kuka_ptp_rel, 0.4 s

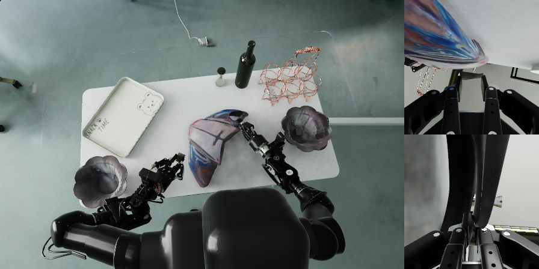R joints 17 -10 47 56 -54 6 22, 478 -148 66, 86 47 -20, 19 6 98, 10. L joints -23 48 -4 -111 114 24 23, 317 141 111, 74 -53 -42, 47 85 -25, 32. Camera 74 49 1166, 31 -1 -95, -8 -100 -1

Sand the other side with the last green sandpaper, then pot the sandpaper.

R: GRIP(0.0)
L: PTP_REL {A1 -1.36, A2 -6.01, A3 -0.83, A4 5.16, A5 -3.21, A6 -3.00, A7 -3.83}
L: GRIP(0.0)
